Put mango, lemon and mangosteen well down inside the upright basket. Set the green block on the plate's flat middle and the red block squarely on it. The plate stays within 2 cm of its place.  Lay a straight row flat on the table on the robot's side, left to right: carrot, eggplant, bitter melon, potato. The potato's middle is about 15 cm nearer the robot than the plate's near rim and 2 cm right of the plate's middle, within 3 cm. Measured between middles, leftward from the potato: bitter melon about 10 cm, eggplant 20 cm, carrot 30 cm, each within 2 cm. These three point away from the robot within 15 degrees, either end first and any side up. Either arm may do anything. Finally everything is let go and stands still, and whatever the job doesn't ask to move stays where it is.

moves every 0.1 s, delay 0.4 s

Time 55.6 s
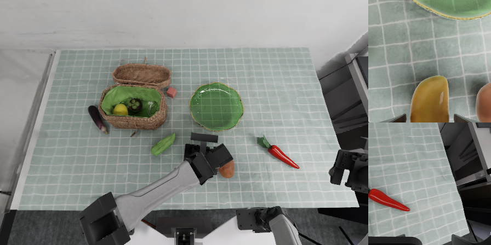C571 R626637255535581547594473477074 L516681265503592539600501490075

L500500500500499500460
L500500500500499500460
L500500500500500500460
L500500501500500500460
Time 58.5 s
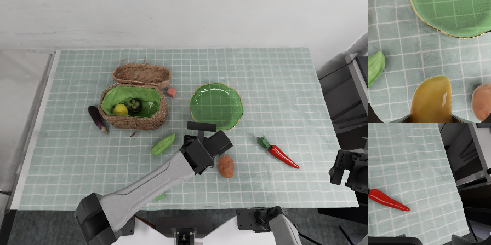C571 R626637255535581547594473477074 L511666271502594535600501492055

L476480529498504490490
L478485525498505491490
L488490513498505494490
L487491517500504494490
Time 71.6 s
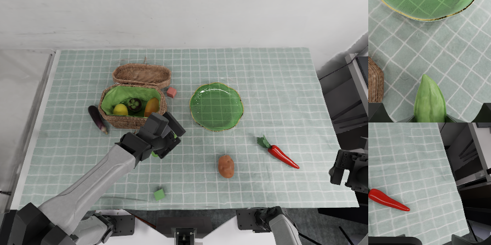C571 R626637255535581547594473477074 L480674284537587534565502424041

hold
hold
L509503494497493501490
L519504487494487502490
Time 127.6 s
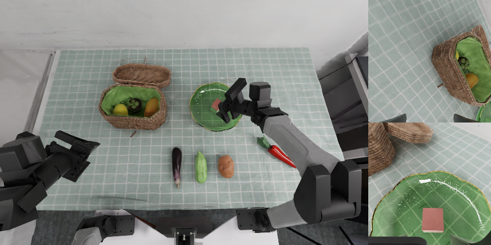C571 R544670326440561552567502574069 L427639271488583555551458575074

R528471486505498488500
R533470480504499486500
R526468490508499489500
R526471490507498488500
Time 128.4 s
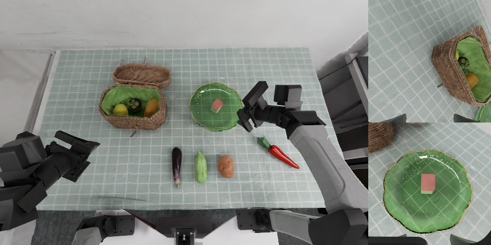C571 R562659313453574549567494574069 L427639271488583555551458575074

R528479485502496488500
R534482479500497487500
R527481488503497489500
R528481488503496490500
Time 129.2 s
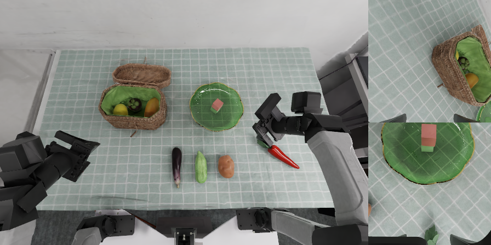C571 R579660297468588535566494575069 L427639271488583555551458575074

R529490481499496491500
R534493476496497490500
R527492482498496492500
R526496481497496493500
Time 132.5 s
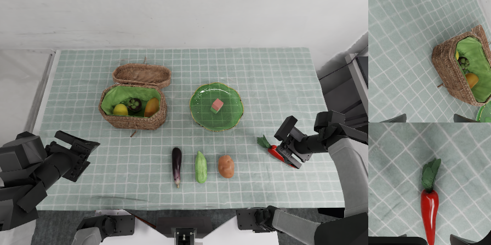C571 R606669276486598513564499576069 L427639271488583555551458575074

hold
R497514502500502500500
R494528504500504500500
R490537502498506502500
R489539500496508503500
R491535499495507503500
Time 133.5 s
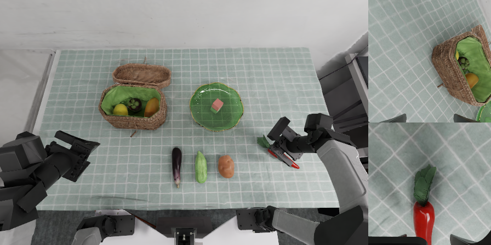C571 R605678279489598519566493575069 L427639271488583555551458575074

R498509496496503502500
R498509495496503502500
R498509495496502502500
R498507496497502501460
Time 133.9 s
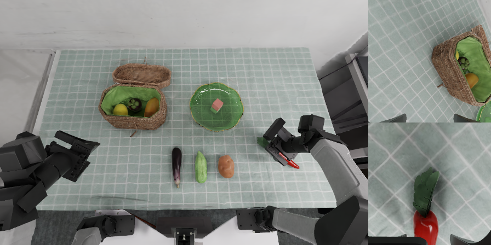C571 R604683280488598518567495574069 L427639271488583555551458575074

R499504498498501501460
R500502499499501500460
R500500500500500500468
R500500500500500500471
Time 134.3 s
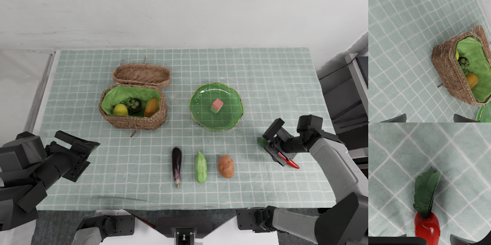C571 R603684279488598516568497573061 L427639271488583555551458575074

R500500500500500500471
R500500500500500500472
R503489507503500499490
R505477513506500498490
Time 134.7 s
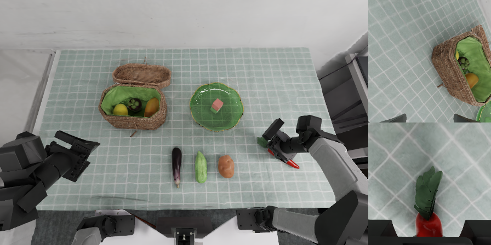C571 R603685278487598515569498572030 L427639271488583555551458575074

R498459509503500499490
R492443505500500500490
R494452508503500499490
R500468513508501497490
R502482508506501498490
R501486505505501498490
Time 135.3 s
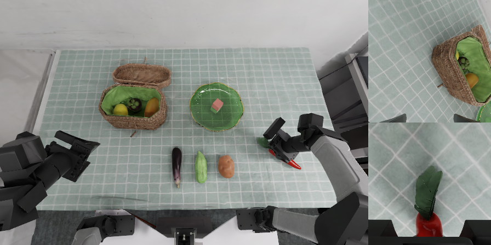C571 R602680277486599510569503572030 L427639271488583555551458575074

R501486505505500498490
R502486505505500498490
R502487505504500499490
R501491504503500499490
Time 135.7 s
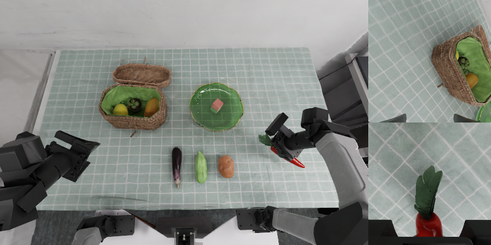C571 R601674278486598511569502572030 L427639271488583555551458575074

R501496502
hold
hold
hold
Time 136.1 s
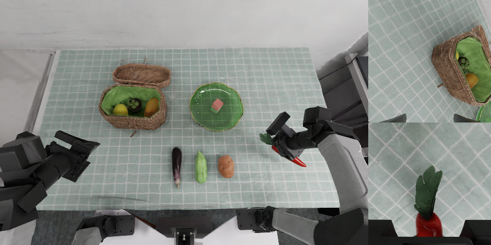C571 R601671279487598514569499572030 L427639271488583555551458575074

R487498499
R474496497498501500490
R462495495497502500490
R458497493496504500490
R458498492496506500490
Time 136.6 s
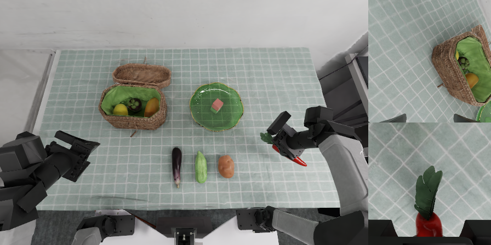C571 R601670280488598515569498572029 L427639271488583555551458575074

R472501491496506500490
R472501490496507500490
R468501490496506500490
R460499489496505500490
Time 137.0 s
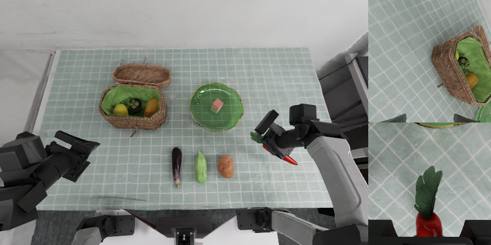C571 R588667280488598514567498574029 L427639271488583555551458575074

R470500491496505500490
R471500493497506500490
R468498495498506499490
R460497496498506499490
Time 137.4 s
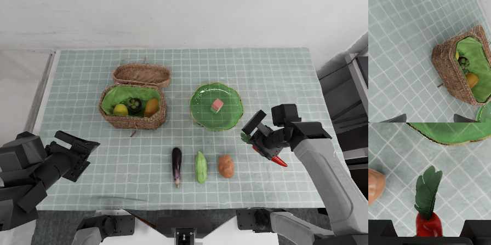C571 R577666278489599512568499573029 L427639271488583555551458575074

R470498497498506500490
R471501497497507499490
R468503496496507498490
R460504496496507498490
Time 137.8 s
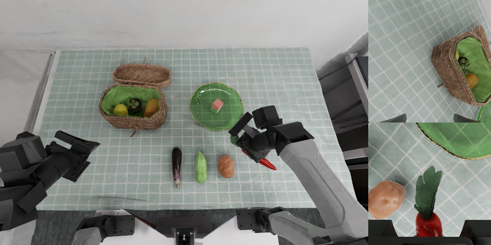C571 R566665276490599511569499572029 L427639271488583555551458575074

R471505497496507499490
R471506497496509499490
R467506497497509498490
R459505496497509498490
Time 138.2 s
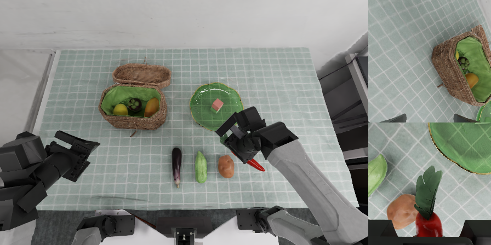C571 R554663275490599512571499570029 L427639271488583555551458575074

R470506496497508498490
R471507497497510498490
R468508497497511498490
R460508497497512498490
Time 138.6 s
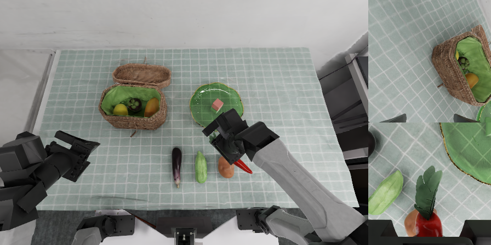C571 R543662273490599512574499567029 L427639271488583555551458575074

R471509497497510498490
R470510497497511498490
R467510497497512498490
R459511498498514498490
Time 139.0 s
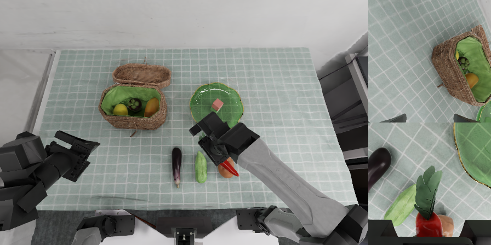C571 R532662272491599513578499562029 L427639271488583555551458575074

R470511497497511498490
R471512497498513498490
R468512497498514498490
R460513498498515498490
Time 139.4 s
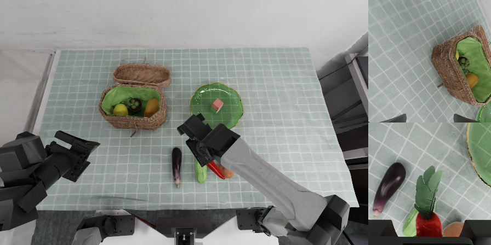C571 R520662271492599514584499555029 L427639271488583555551458575074

R470514496497512498490
R470515497498513498490
R467515497498514499490
R459516499499516499490
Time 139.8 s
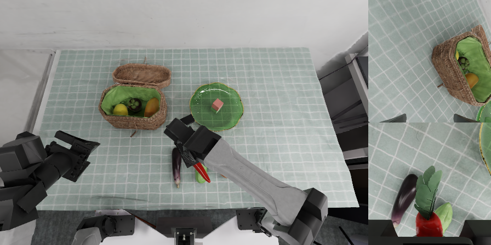C571 R509662269492599515589500545029 L427639271488583555551458575074

R470516497498513498490
R470518497498514498490
R467518497498515498490
R460520498499517499490
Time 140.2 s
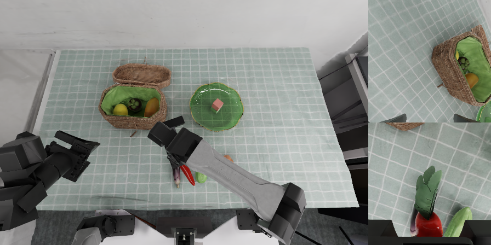C571 R498663268492598517594501535029 L427639271488583555551458575074

R471520497499513499490
R472526496498514499490
R470530498499514499490
R467535499499515499490
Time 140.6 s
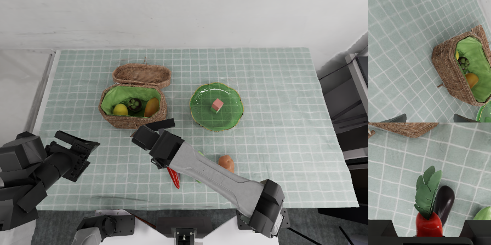C571 R486664267493598518597503523029 L427639271488583555551458575074

R476533498498512498490
R484534497498509498490
R490533500499507498490
R493534500499505498490
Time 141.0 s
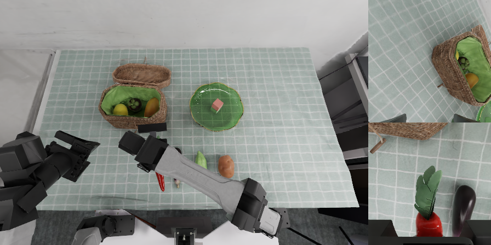C571 R476667265493598520599505510029 L427639271488583555551458575074

R498538498498504495490
R503540497497503494490
R504540496496502493490
R504538495496501493490
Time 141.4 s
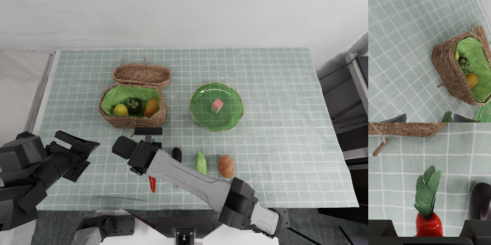C571 R469672264491597521600508502029 L427639271488583555551458575074

R503536495497501494490
R503535495497501495490
R504534495497501494490
R506532495497501494490
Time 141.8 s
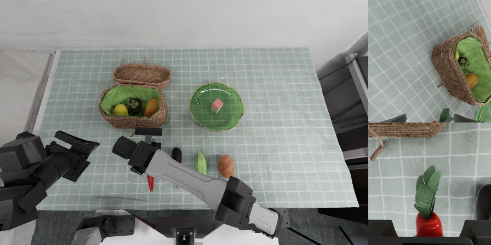C571 R468676265492597522600509499029 L427639271488583555551458575074

R506530495497500494490
R507528495497500494490
R507527495497500494490
R507527495497500494490
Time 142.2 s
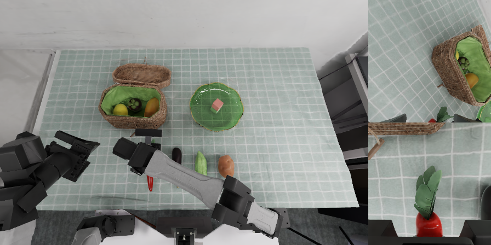C571 R467678265491597522600509498029 L427639271488583555551458575074

R507527495497500494490
R506523496497500494490
R504514497498500496490
R501505499
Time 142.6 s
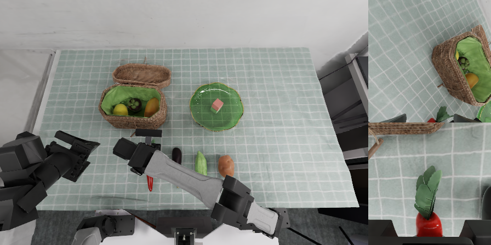C571 R467679265492597522600509498029 L427639271488583555551458575074

hold
hold
R501500499500500500540
R501499499500499500540
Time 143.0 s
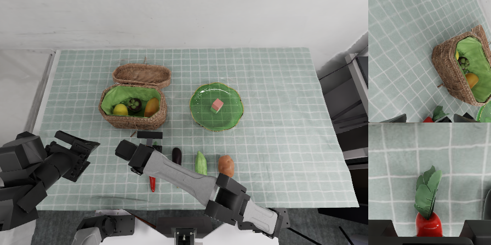C571 R468685264496598520600504497029 L427639271488583555551458575074

R496486502501499503537
R490472505503499506515
R492449502504499507500
R493429501505499509500
R497439497506500513506
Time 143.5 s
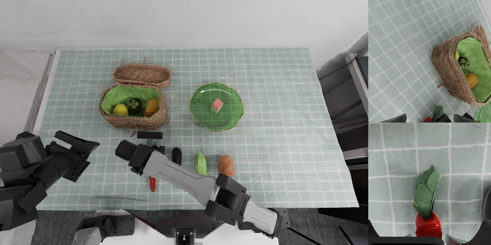C571 R468685263497598520600504497063 L427639271488583555551458575074

R498451496508500517506
R502438496506500514500
R504424497503500508500
R497434501503500508500
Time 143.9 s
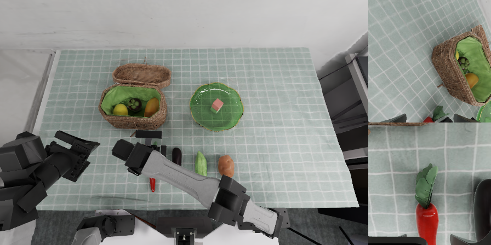C571 R469678262497598520600503498070 L427639271488583555551458575074

R487450506505500512500
R494475502503500507500
R498480501502500505500
R498480501502500505500
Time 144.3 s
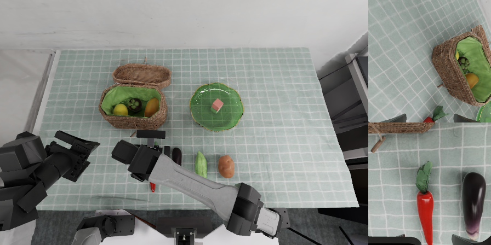C571 R471664261491597522600509498074 L427639271488583555551458575074

R498480501502500505500
R498480501502500505500
R498481501502500505500
R499484500501500504500
R499488500501500503500
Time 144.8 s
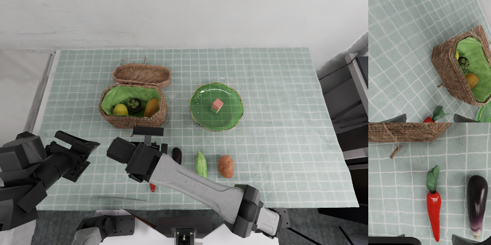C571 R469660261488596524599513498074 L427639271488583555551458575074

R500495500
hold
R500503499
R500503499
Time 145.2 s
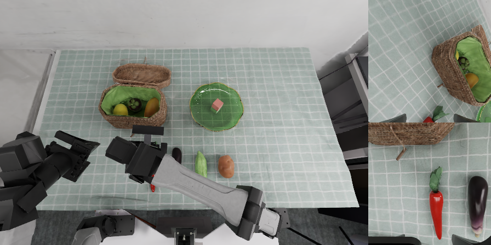C571 R468656262484595525599517499074 L427639271488583555551458575074

R500503500
R500503500
R500503500
R500503500
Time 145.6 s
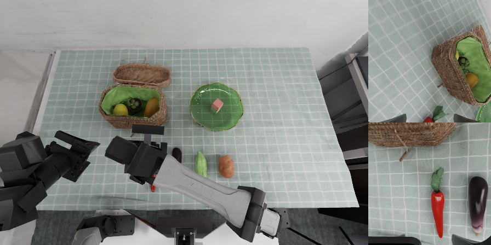C571 R468655262483595526598518499074 L427639271488583555551458575074

R500503500
R500503500
R500503500
R500503500
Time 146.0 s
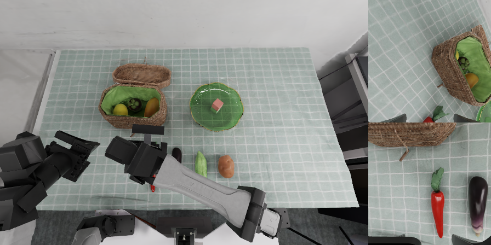C571 R468655262483595526598518499074 L427639271488583555551458575074

R500503500
R500503500
R500503500
R500503500
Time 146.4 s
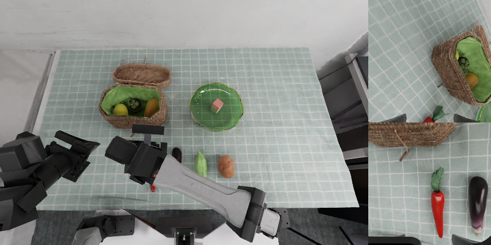C571 R468655262483595526598518499074 L427639271488583555551458575074

R501503500
R500502500
R500503500
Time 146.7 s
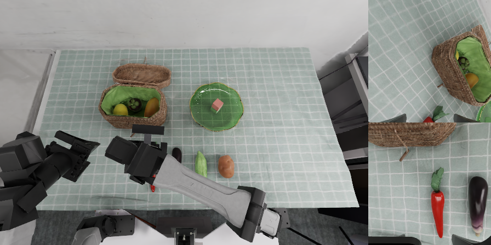C571 R468655262483595526598518499074 L427639271488583555551458575074

R500502500
R500502500
done
